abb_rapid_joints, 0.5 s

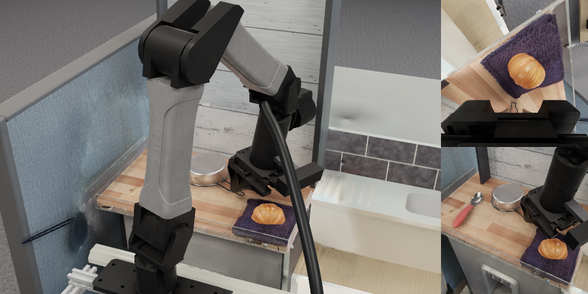R joints -20 100 58 -49 -11 99, 303 -28 32, 7 18 -98, -88 47 3, 33. Camera -602 -344 647, 81 32 -49, 37 -93 0
MoveAbsJ [-19.8,99.5,58.3,-48.8,-11.2,98.5], vmax, fine, tool0;
g_MoveTo 33.4;

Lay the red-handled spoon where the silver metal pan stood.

MoveAbsJ [-6.4,93.3,60.8,-52.2,-4.9,72.4], vmax, fine, tool0;
g_MoveTo 42.9;
